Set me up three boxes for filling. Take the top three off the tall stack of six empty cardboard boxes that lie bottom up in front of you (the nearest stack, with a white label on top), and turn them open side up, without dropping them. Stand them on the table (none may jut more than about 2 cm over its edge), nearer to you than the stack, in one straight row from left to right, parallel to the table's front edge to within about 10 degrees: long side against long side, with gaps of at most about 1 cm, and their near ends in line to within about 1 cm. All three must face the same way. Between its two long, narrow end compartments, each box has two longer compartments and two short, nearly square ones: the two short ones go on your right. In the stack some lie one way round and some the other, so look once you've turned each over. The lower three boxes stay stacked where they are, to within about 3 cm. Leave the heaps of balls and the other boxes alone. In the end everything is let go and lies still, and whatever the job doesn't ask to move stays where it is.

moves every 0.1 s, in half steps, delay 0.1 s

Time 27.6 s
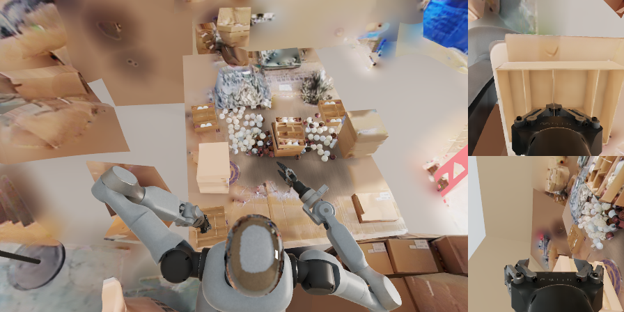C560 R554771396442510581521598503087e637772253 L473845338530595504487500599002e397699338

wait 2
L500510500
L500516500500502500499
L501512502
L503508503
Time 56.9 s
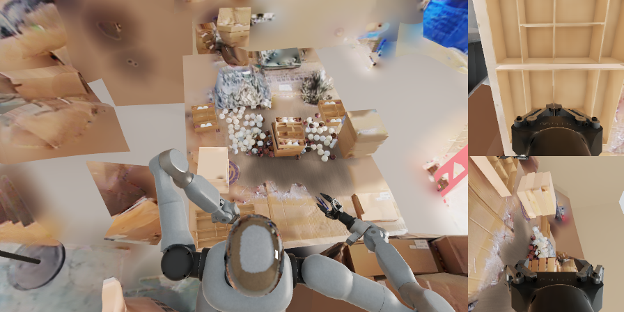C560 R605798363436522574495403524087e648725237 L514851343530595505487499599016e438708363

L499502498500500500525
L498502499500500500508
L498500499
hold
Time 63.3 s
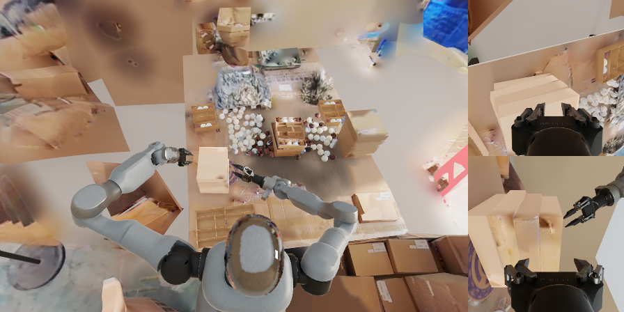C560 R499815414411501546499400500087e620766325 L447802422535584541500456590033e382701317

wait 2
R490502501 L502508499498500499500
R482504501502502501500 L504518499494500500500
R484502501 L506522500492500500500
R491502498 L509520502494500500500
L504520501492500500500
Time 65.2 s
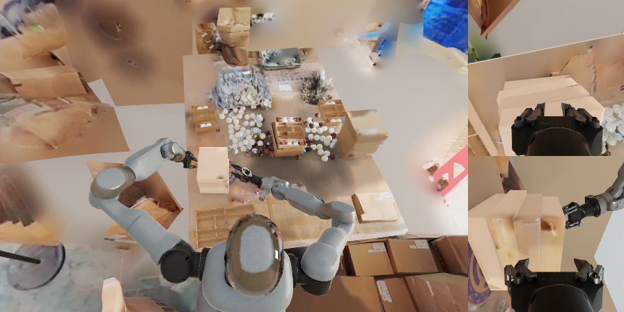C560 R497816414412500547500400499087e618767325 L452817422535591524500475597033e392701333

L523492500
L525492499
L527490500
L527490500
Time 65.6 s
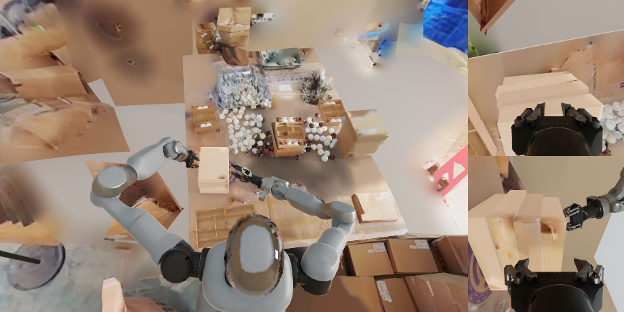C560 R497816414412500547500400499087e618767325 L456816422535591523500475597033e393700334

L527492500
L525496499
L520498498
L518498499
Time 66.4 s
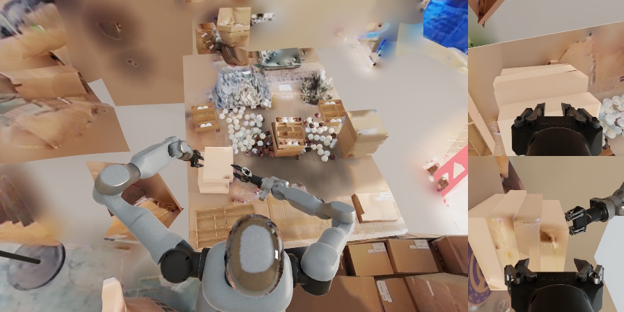C560 R497816414412500547500400499087e618767325 L461815422535591524500475597033e395699336

L516500497
L512500499
L510500497
L506500498
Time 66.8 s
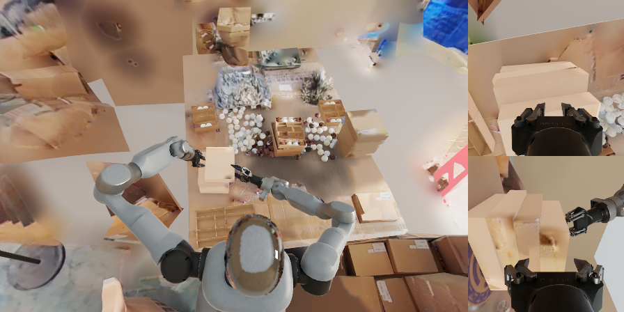C560 R497816414412500547500400499087e618767325 L463815422535591524500475597033e395699336

L504500499
L504500499
L504500499
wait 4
R500500500500500500460
R500500500500500500460
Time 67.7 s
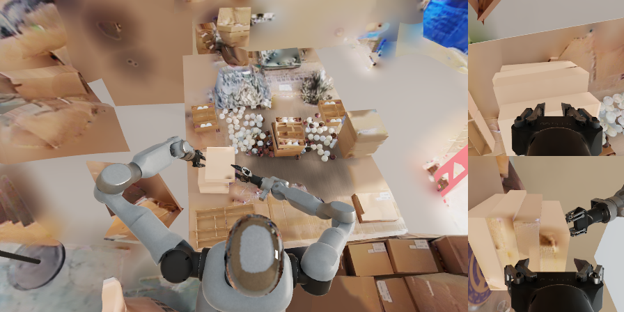C560 R497816414412500547500400499077e618767325 L463815422535591524500475597033e396699336

R500500500500500500460
R500500500500500500460
R500500500500500500460
R500500500500500500460
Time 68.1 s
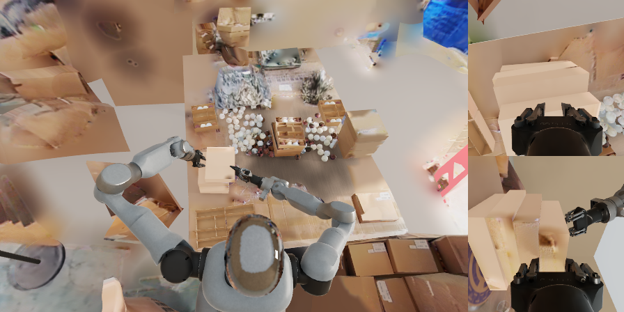C560 R497816415412500547500400499045e618767325 L463815422535591524500475597033e396699337

R500500500500500500460
R500500500500500500460
R500492500 L494494500
R500482500 L485488500
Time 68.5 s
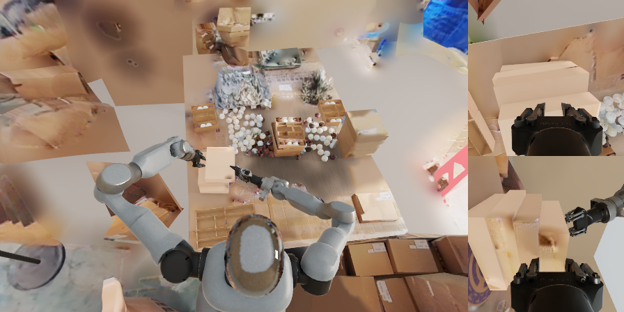C560 R497816414412500547500400499045e619766325 L463815422535591523500475597033e395699336

R500474500 L482482501
R501468502 L477484500
R506470500495500504490 L475484501
R513476496488502508490 L475484501
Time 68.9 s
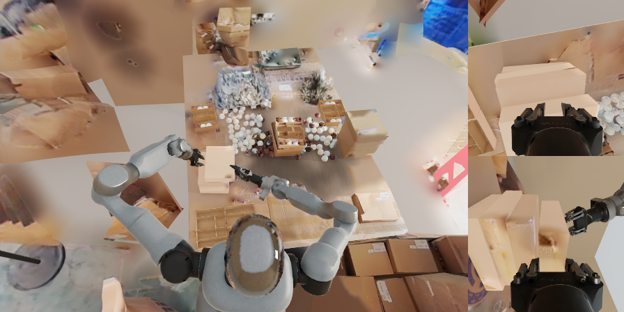C560 R497812414412501547500400501045e621765325 L460811422535591523500475597033e394698334

R517478495486502510490 L478484502
R516478491486502510490 L476484503
R516480491486502508490 L476484503
R516480489488500508490 L476484503
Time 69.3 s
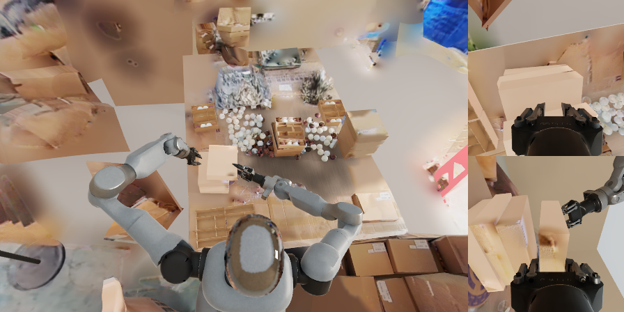C560 R501808413413501549506401512045e624763322 L457808422535591523500475597033e392697332

R516478491488502510490 L476484503
R517478493486502510490 L475484501
R514480490486500510490 L480490502
R516480491488502508490 L486494502
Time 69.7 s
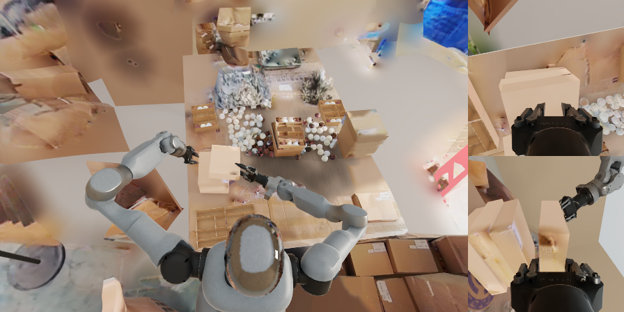C560 R504805412413500550512403521045e628762319 L454805422535591523500475597033e391696330

R516480491486502508490 L490498501
R516478491486502510490 L492498502
R516478491488502510490 L492500502
R516480491488502510490 L492500502
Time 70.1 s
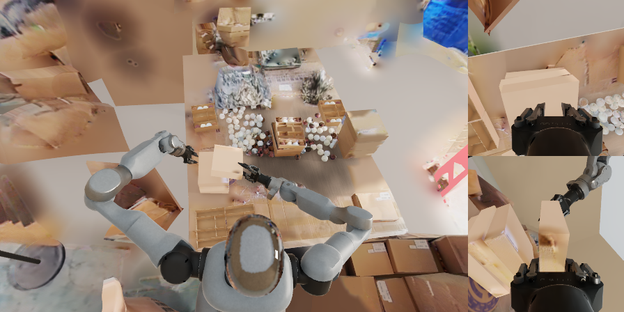C560 R507802410414500551518407531045e631760317 L453804422535591523500475597033e390696329

R516480491486500510490 L496502499
R514480492486500508490
R517480493488502508490
R516474491488502510490
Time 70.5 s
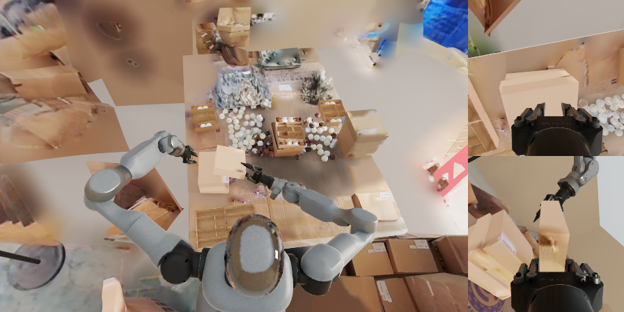C560 R511799409415501552524412540045e634758314 L452805422535591523500475597033e390696329

R516476491486502510490
R514476492488502510490
R515476494488502510490
R517476493488500508490
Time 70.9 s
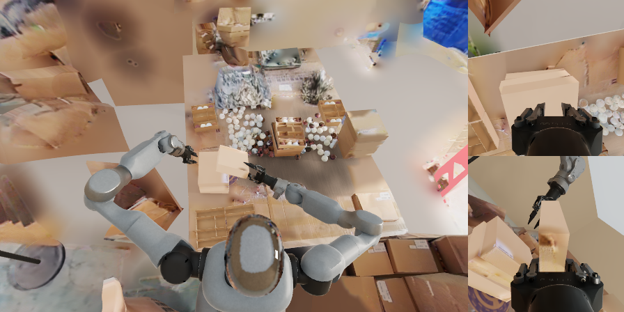C560 R514796407416501554531418548045e637756311 L452805422535591523500475597033e390696329

R515478494490500507490
R513478494492502509490
R508484493492502507490
R505488496
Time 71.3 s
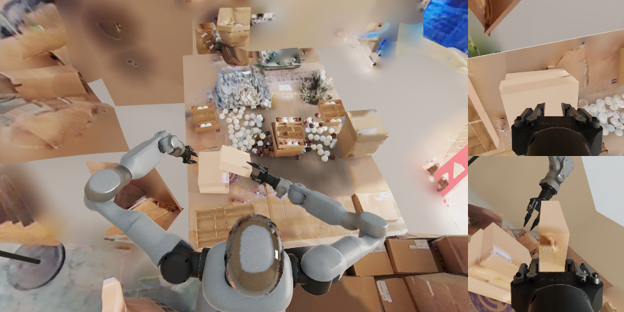C560 R516793406416501555535423554045e639754309 L452805422535591523500475597033e390696329

R504490499497500503490
R506488500497500503490
R508486498495500506490
R507484496495500506490
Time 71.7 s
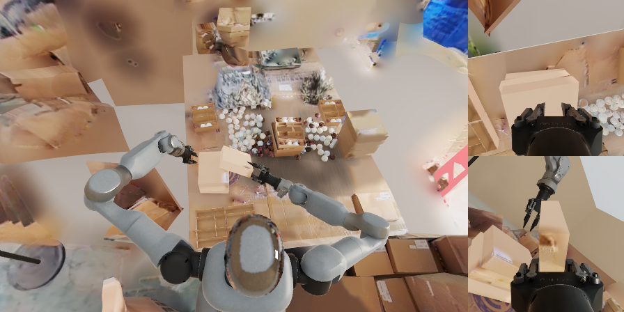C560 R518793406417501555536426557045e640753308 L452805422535591523500475597033e390696329

R507486496497500503490
R504488499471500521490
R501490502443502540490
R500492500427500550490
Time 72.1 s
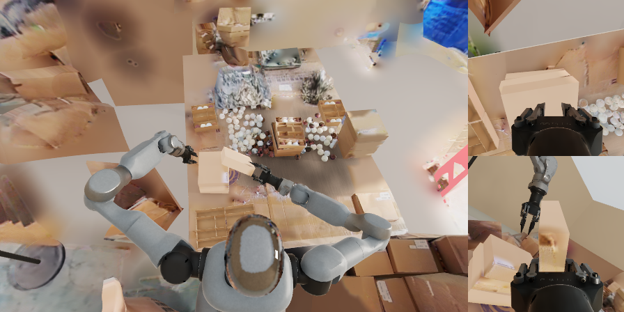C560 R519791406417502556547448571045e641753307 L452805422535591523500475597033e390696329

R499494496417500558490
R500496500413500559490
R500498500411500559490
R501496502413500559490
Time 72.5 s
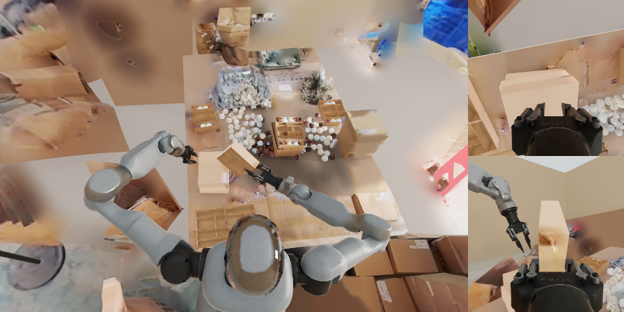C560 R519790405416501555553526581045e640754306 L452805422535591523500475597033e390696329

R498496499413500559490
R500496500411500559490
R500496500414500561490
R500496500425502551490
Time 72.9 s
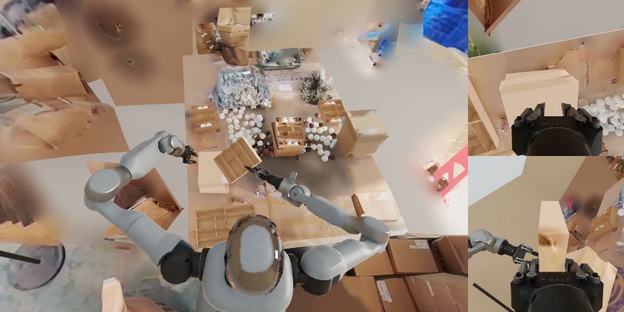C560 R519790406416500554526588540045e640757304 L452805422535591523500475597033e390696329

R499500498435500542490
R498496499451500533490
R501496502464500525490
R498496499483500513490
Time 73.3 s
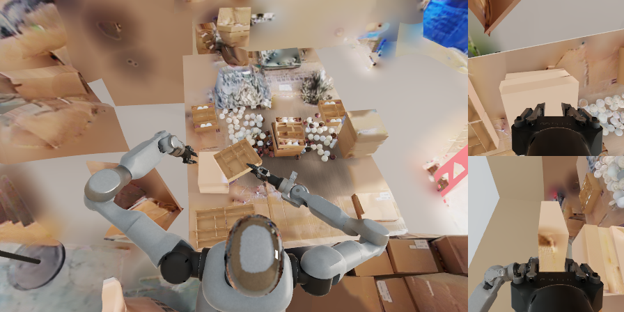C560 R519790406416500554501600502045e639759302 L452805422535591523500475597033e390696329

hold
hold
hold
hold
hold
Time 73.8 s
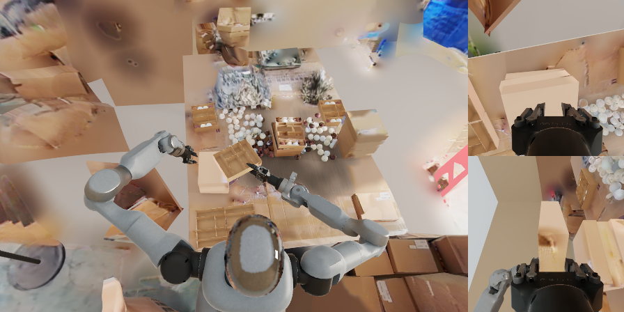C560 R519790406416500555500600501045e639760302 L452805422535591523500475597033e390696329

hold
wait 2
R498504499e499506496
R488512493503504497490e494522487
R479520485508512493490e486542475
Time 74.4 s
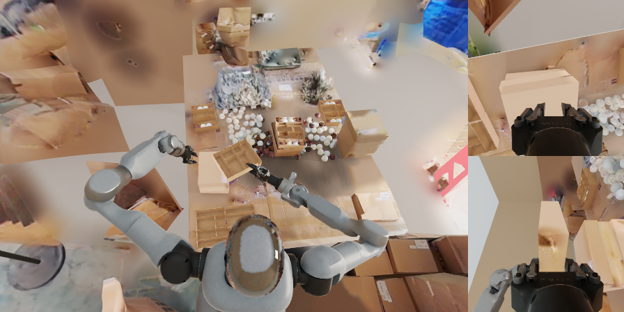C560 R518791406418500557503600504045e638764299 L452805422535591523500475597033e390696329

R475520478513518494490e481558458
R483514478515524494490e474570441
R504504484515532494490e469574424
R532490489516540497490e467572408
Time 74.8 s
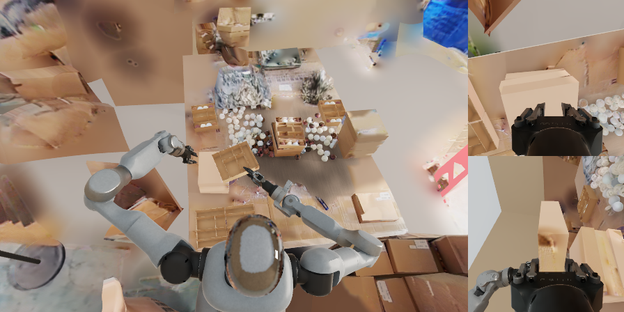C560 R516793403429498570510599514045e634774289 L452805422535591523500475597033e390696329

R560482491516548497490e464564398
R582480489513550496490e465552396
R596478485512548497490e466538397
R599480483510544497490e471524408
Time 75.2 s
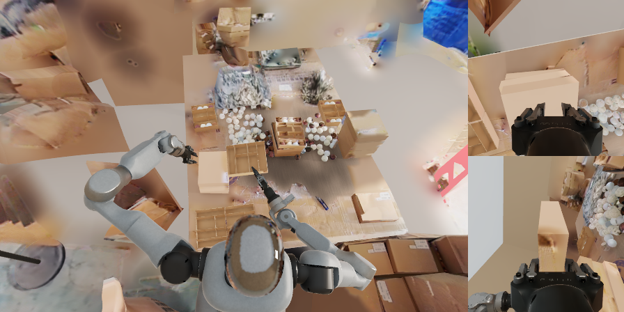C560 R532789402457490590521596521045e627785271 L452805422535591523500475597033e390696329

R584484482508536498490e477514430
R554490486504522499490e487506456
R521498494500508500490e494502481
R504500499
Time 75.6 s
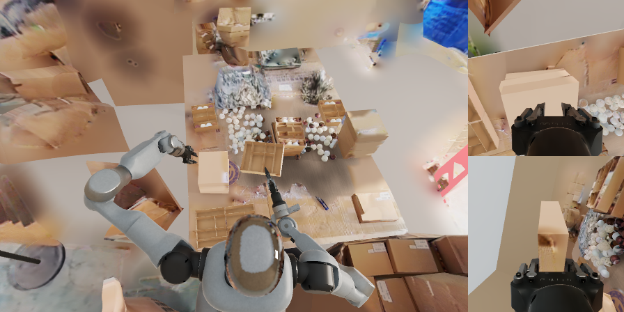C560 R544786399474487596525595520045e624788260 L452805422535591523500475597033e390696329

hold
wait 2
L507496504499500498500e501500502
L527486513504498493500e504500505
L557472525508496485500e507498508
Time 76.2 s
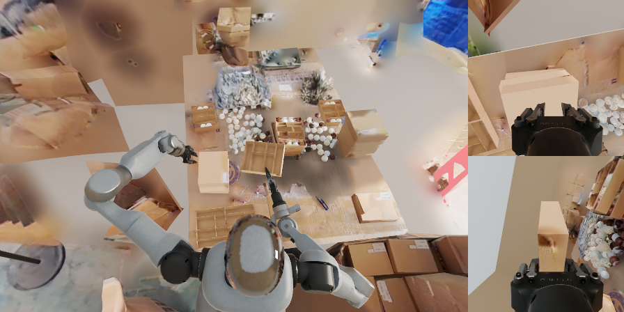C560 R544786399474487596525595520045e623788260 L454804423537590525498474597033e391696330

L589458532511498480500e513496515
L612444542514496475500e518496520
L628432546516492468500e521496523
L641418546517490464500e522496525
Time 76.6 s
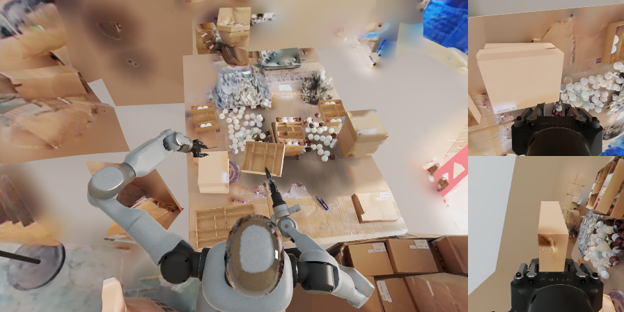C560 R544786399474487596525595520045e623788260 L478790434553576538485465592033e394696333

L648408542516486462500e527496528
L649398540513484459500e530496531
L646396535509482458500e532498532
L632398532506476457500e535500534
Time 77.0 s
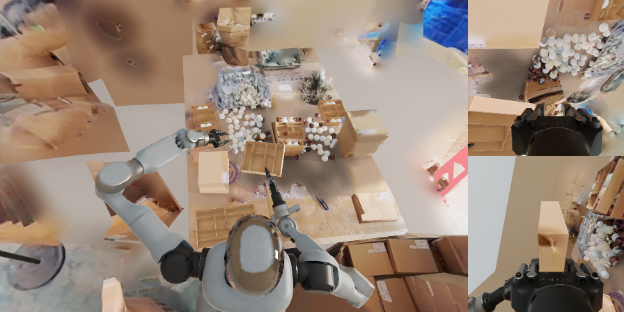C560 R544786399474487596525595520045e623788260 L504771442565556551463464586033e399695338

L624404524500472456500e537500533
L608418514495470460500e539502534
L595432505489470464500e539504534
L582454495484470467500e541506532
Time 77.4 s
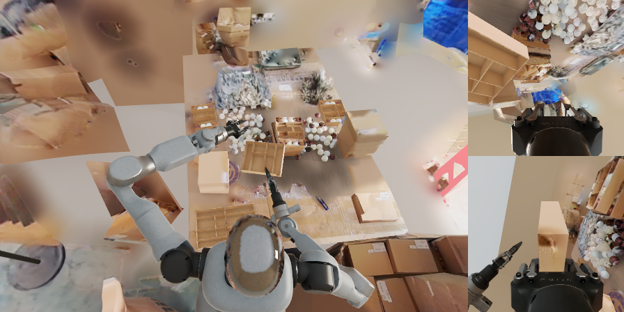C560 R544786399474487596525595520045e623788260 L525753448565538566435482574033e407695345

L569478486477468471500e542506531
L559500472472468477500e542508531
L548518459470470484500e542508529
L540534445468472489500e541510526
